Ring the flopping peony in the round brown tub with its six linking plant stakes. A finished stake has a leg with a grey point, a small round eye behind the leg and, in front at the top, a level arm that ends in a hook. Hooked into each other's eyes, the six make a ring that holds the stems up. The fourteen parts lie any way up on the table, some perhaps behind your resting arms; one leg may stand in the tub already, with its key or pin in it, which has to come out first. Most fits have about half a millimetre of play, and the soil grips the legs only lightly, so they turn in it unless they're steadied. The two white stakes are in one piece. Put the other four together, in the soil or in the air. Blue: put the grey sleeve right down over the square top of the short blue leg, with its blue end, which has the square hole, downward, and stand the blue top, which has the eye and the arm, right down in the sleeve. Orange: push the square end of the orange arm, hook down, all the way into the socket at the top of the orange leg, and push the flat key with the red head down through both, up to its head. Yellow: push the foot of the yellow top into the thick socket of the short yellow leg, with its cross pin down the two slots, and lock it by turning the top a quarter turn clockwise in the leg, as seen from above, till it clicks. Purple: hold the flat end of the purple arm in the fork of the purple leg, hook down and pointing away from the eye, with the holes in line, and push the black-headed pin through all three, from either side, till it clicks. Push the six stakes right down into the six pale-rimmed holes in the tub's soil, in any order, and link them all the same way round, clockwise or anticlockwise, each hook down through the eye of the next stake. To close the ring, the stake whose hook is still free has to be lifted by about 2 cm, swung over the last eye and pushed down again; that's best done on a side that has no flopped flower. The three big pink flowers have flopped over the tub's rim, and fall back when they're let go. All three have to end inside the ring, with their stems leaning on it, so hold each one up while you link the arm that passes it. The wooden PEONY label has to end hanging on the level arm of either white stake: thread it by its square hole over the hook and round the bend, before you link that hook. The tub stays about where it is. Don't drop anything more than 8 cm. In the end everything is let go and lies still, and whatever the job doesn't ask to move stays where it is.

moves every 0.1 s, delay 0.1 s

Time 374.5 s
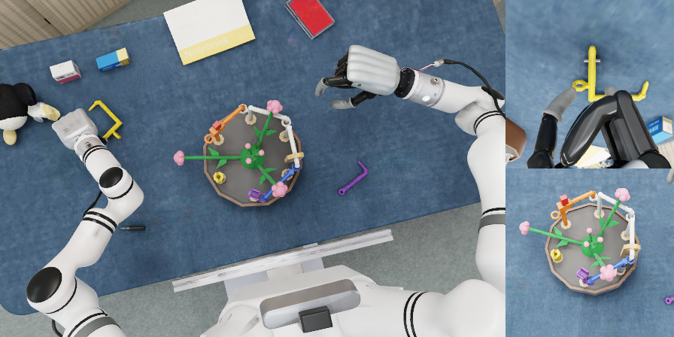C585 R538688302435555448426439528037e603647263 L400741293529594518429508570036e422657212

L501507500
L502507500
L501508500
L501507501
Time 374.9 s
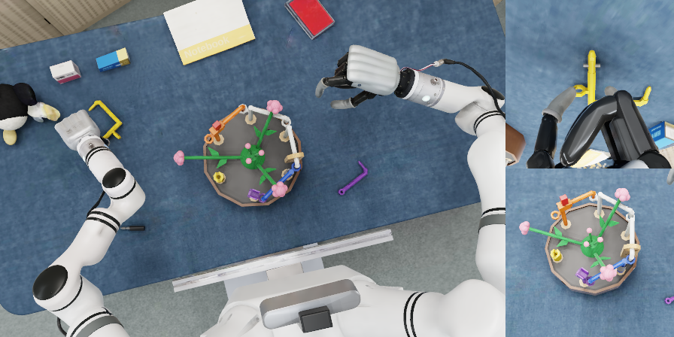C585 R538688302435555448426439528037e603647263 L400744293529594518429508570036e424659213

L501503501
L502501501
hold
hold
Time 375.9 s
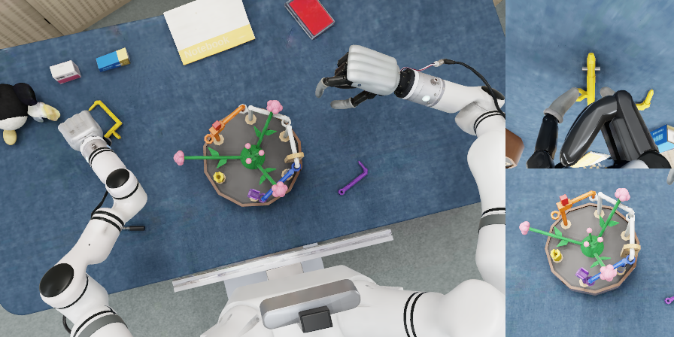C585 R538688302435555448426439528037e603647263 L401746293529594519429507571027e425661213

L500507500
L501506500
L503505501
L502506501
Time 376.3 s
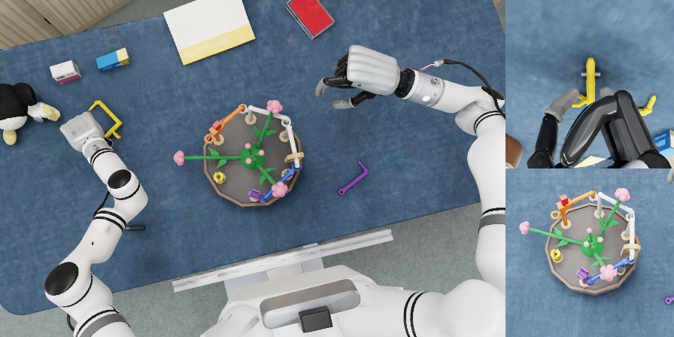C585 R538688302435555448426439528037e603647263 L401749293529594519430507571027e427662213

L501506501
L501505501
L501504501
L502504500
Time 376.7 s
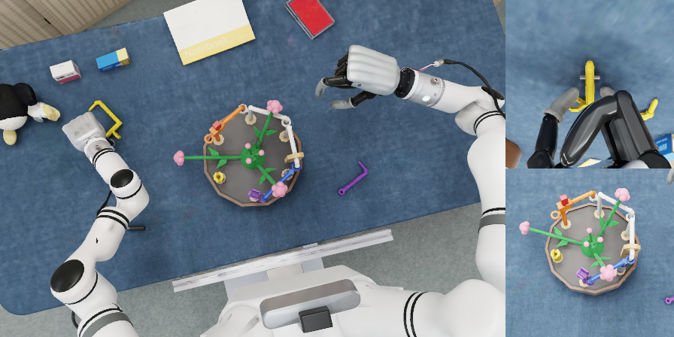C585 R538688302435555448426439528037e603647263 L401751293529594519430507571027e428663214

L501503500
hold
hold
hold
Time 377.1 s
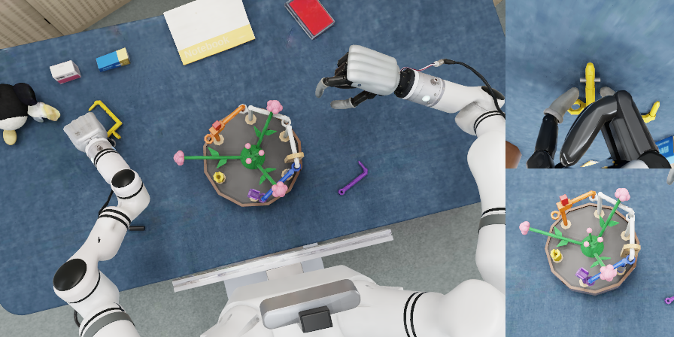C585 R538688302435555448426439528037e603647263 L401752293529594519430507571027e429664214

hold
L501502500500500499476
L501503500500500499476
hold
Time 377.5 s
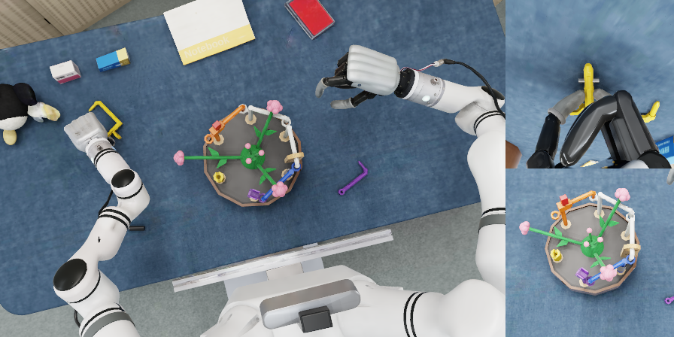C585 R538688302435555448426439528037e603647263 L401752294529594519430507571010e429664214

L501501500
hold
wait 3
L501490499
L501478499
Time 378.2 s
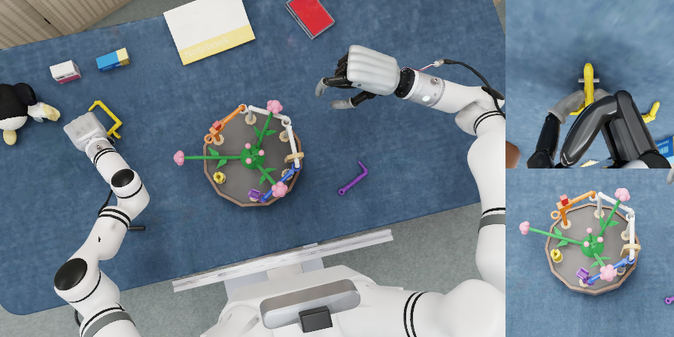C585 R538688302435555448426439528037e603647263 L402752294530594519430508571010e428663214

L495470501
L492469500
L495481500
L495493500
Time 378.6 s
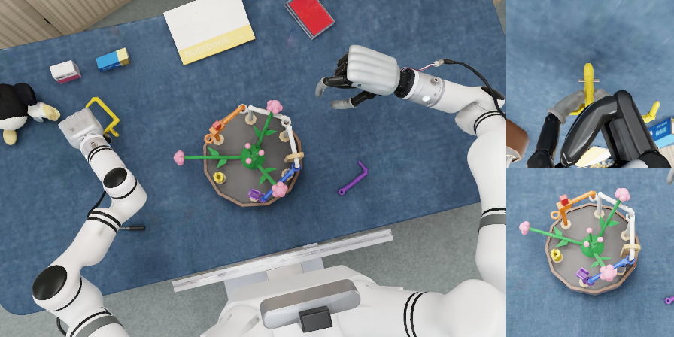C585 R538688302435555448426439528037e603647263 L403742294531593518431509571010e423658212

L496498499
L496498500
L496498500
L497497500
L497498500
L498499501
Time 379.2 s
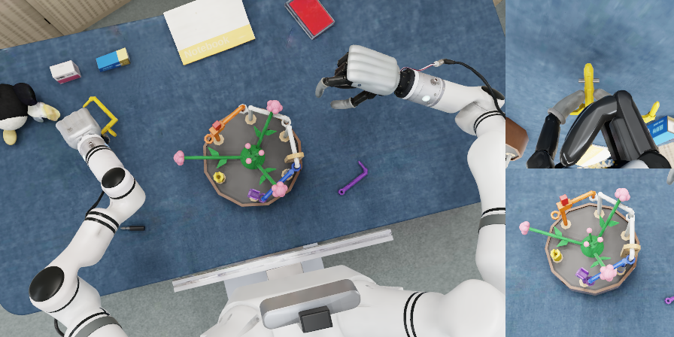C585 R538688302435555448426439528037e603647263 L402741293530594519430508571010e423658212

hold
hold
hold
hold
R491496500492500502513
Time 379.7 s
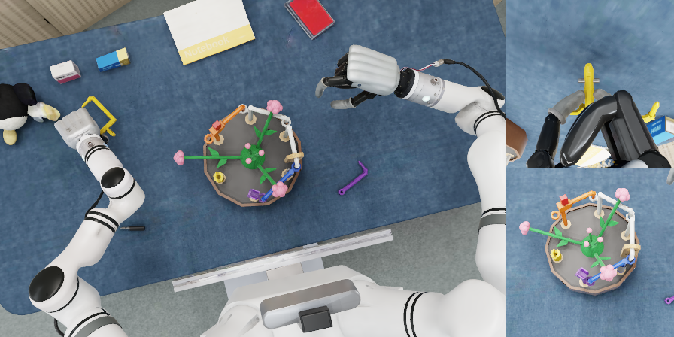C585 R538688302435555448426439528037e603647263 L401741293530594519430508571010e423658212

R482492500484500505513
R477491501482501506508
R477492500482501506500
R477491500482500505500
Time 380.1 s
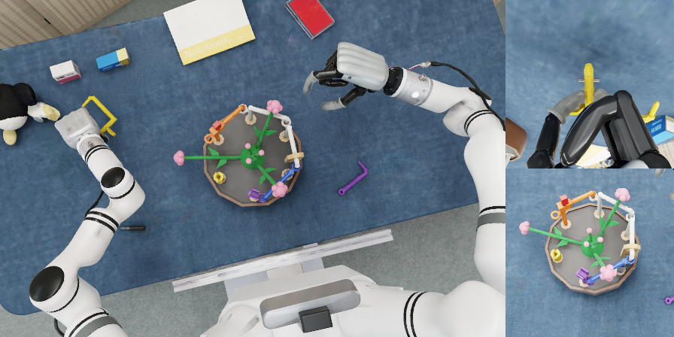C585 R531685302432538438430442542045e600646265 L401741294530594519430508571010e423658212

R477490501482501505500
R477490501482501506500
R478491501482501506500
R477491501482500506500
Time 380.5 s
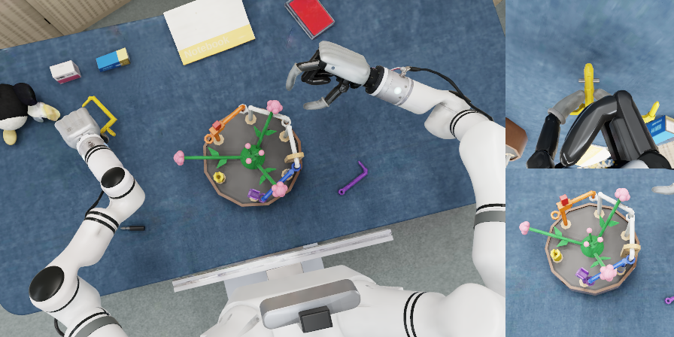C585 R522681302429514431435450557045e597643267 L401741294530594519430508571010e423658212

R476491500481500506500
R475491501482500505500
R475492501482500505500
R476491502482500505500
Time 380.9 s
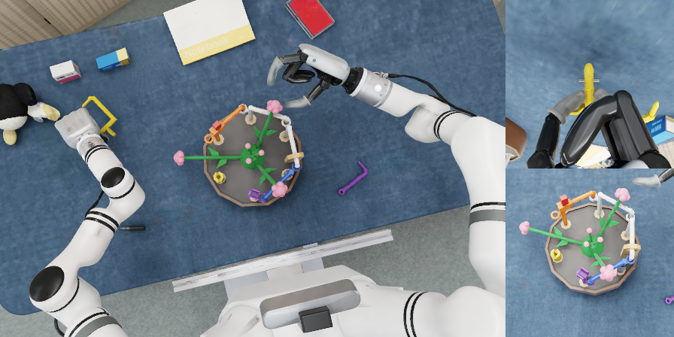C585 R512677302429489431438462569045e593642269 L401741294530594519430508571010e423658212

R476491501481500506500
R475490501481500506500
R474491501481500505500
R475492501482500505500
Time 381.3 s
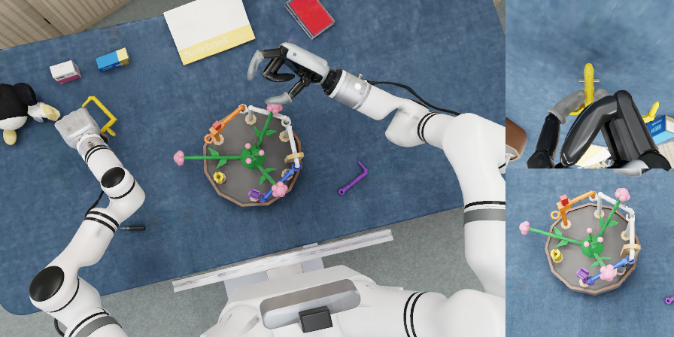C585 R503673303431465437441477577045e588640270 L401741294530594519430508571010e423658212

R476492501481500505500
R477493500481500504500
R477494500481500504500
R479495501481500504500
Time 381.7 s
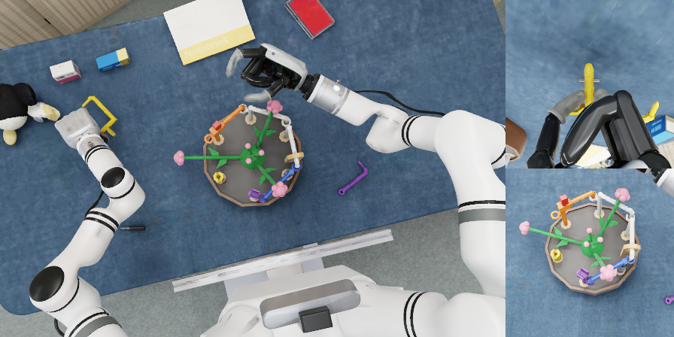C585 R493670303434444450442496581045e584638271 L401741294530594519430508571010e423658212

R480496500481500504500
R480497498481500503500
R481498498482500502500
R489499499489500501500
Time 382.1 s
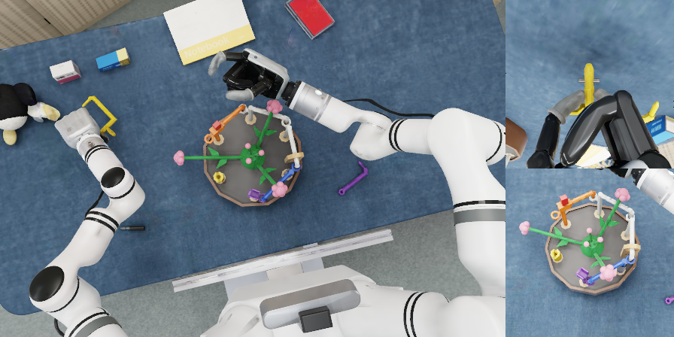C585 R485668303437429468442515580045e580636272 L401741294530594519430508571010e423658212

R491499500490501501500
R490499501488501502500
R489499499489500502500
R493500499493500501500
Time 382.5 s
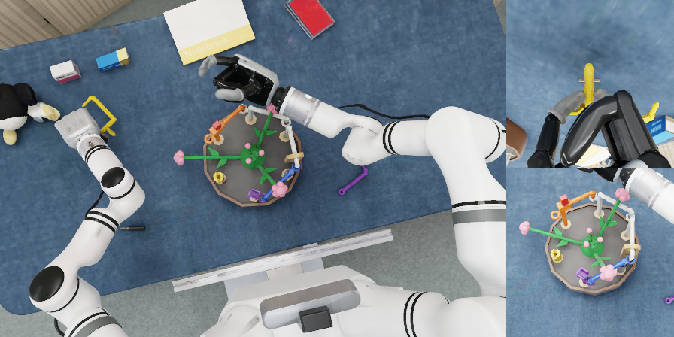C585 R481668303439423480442527577045e578634272 L401741294530594519430508571010e423658212

R493501498493499500500
R493501499492500500500
R492500499492500501500
R492500499491500501500
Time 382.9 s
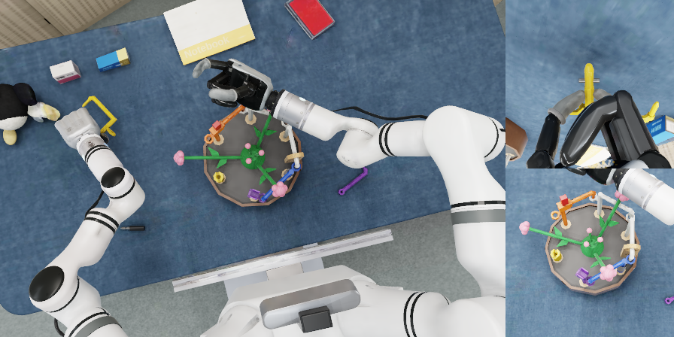C585 R478668303439421489441535573045e577633272 L401741294530594519430508571010e423658212

R494500498493500500500
R497500499497500500500
hold
hold
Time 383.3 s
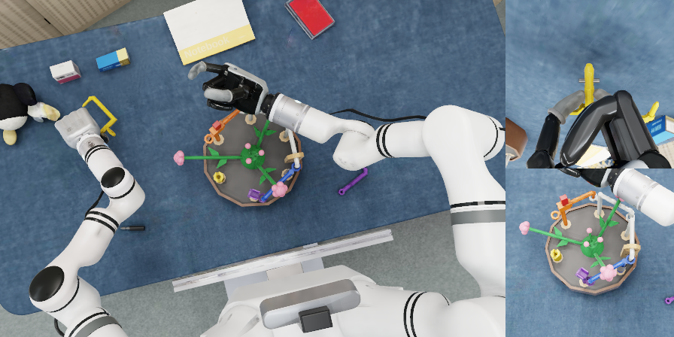C585 R477668302440420495441540571045e576632272 L401741294530594519430508571010e423658212

hold
hold
R493501499491500501500
R487501498483500502500
R484501496481499501500
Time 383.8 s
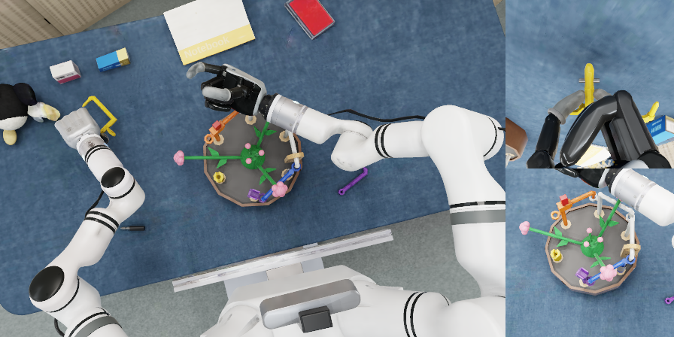C585 R475668302441419502441545567046e575631272 L401741294530594519430508571010e423658212

R485501498482500501500
R485502497482500501500
R485504495481500501500
R485505494481501500500
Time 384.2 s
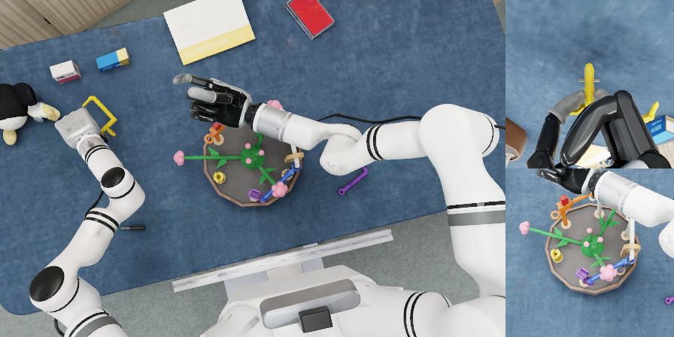C585 R468669301443422525440561552046e572629272 L401741294530594519430508571010e423658212

R485506493481501500500
R485509490481501500500
R485512488481501500500
R484517483480502499500
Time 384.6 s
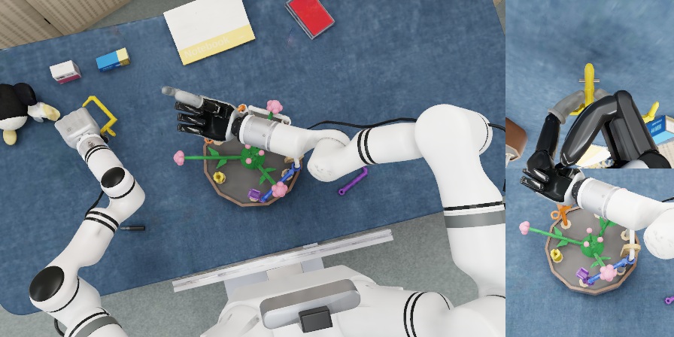C585 R462672298444432547440573534046e569627272 L401741294530594519430508571010e423658212

R485520480481503498500
R487524476483503497500
R489526475486503496500
R491524478488502496500
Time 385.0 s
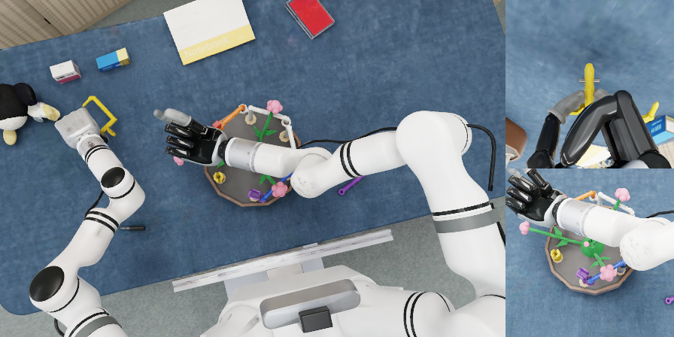C585 R457681290444448565444581517046e562627271 L401741294530594519430508571010e423658212

R492523479489502497500
R491525477488503496500
R491525476488503496500
R491524477488503496500
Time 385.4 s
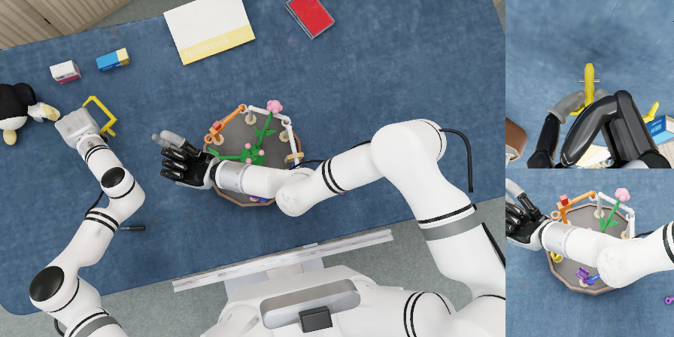C585 R453691281444463574449586504046e554628268 L401741294530594519430508571010e423658212

R491525478488503496500
R490524477489503496500
R495528478488504496500
R498529478487506496500
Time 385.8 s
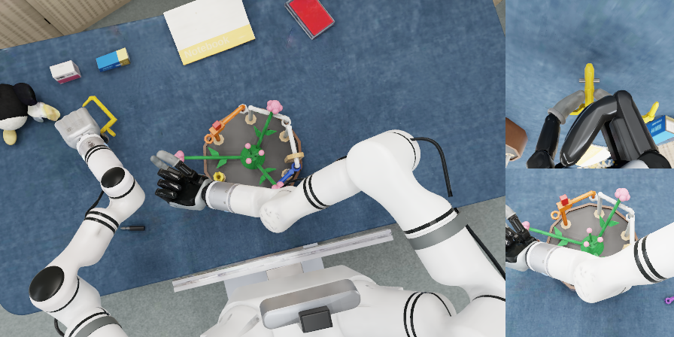C585 R450701272447480582454588492046e546630264 L401741294530594519430508571010e423658212

R500526482489505496500
R508524490491507497500
R518526498491511497500
R519524498492510497500
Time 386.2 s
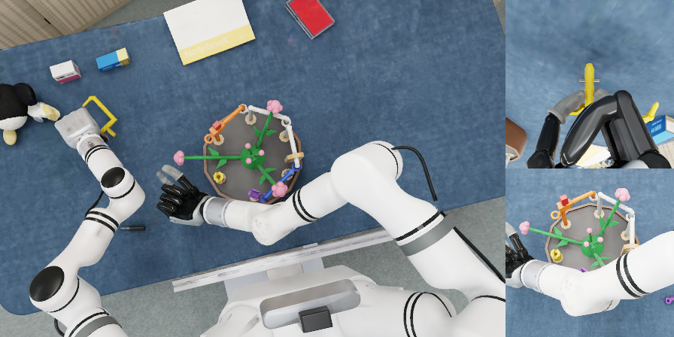C585 R452712266454496589457589482046e542635261 L401741294530594519430508571010e423658212

R516525500494510499500
R514526504495511500500
R512524504496511500500
R507514503497507500500
